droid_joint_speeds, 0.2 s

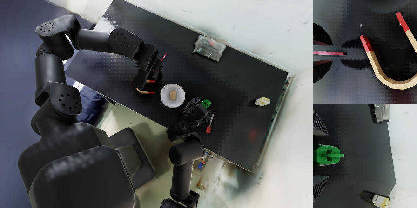R joints -29 -13 46 -113 -61 46 -64, 514 44 34, 85 17 -50, 19 -98 0, 69. L joints -36 75 -37 -122 -35 -20 -85, 411 340 35, 30 17 -94, -51 86 -1, 28. Camera 228 19 808, 11 19 -98, 87 -49 0

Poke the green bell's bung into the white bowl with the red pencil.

[-0.02, 0.03, 0.04, 0.12, 0.08, -0.06, 0.02, 0.37, 0.01, -0.02, -0.03, 0.06, -0.04, -0.08, 0.06, 0.74]
